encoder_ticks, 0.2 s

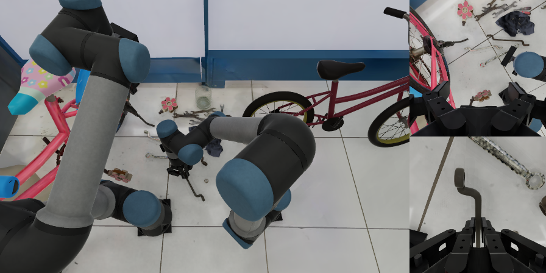R joints -143 -83 132 -120 -85 14, 163 89 43, -31 -12 -94, 39 -92 0, 8. L joints -203 -113 91 -69 -90 17, 333 233 470, 1 0 -100, -64 -76 -1, 85. Camera -178 18 1054, 46 -3 -89, -10 -99 -2
425,1098,3551,684,1080,2203,8,-266,766,3087,1260,1029,2237,85

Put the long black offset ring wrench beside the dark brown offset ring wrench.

425,1117,3558,662,1080,2202,3,-266,766,3087,1260,1029,2237,85
